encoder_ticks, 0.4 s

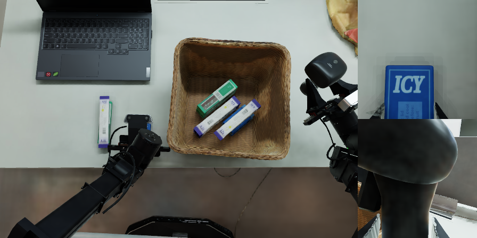R joints -16 111 54 75 -48 13, 496 -295 224, 81 57 17, 58 -82 0, 46. L joints -34 101 54 -15 -19 -29, 359 139 15, 54 2 -84, 3 -100 0, 43. Camera 214 24 914, 23 1 -97, 6 -100 0
1868,3311,2665,2899,1498,2192,46,1658,3202,2668,1880,1831,1720,43

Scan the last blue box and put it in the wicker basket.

1868,3311,2665,2899,1498,2192,1,1666,3079,2681,1795,1865,1768,32
